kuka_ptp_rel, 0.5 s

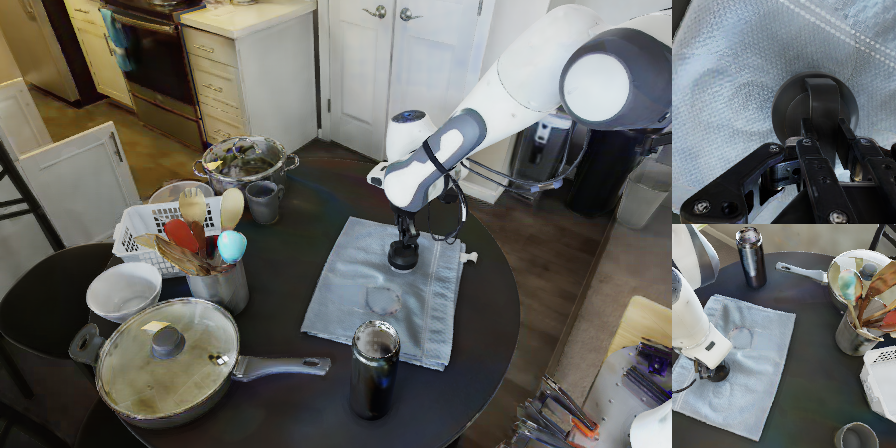R joints -14 44 -1 -104 -6 146 -61, 608 -174 88, -5 -7 -100, -79 62 0, 20. Camera 212 541 832, 50 -57 -65, -76 -65 -1

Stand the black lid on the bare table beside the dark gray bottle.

PTP_REL {A1 0.00, A2 -3.90, A3 0.04, A4 -1.67, A5 0.12, A6 -1.94, A7 -0.21}
GRIP(0.0)
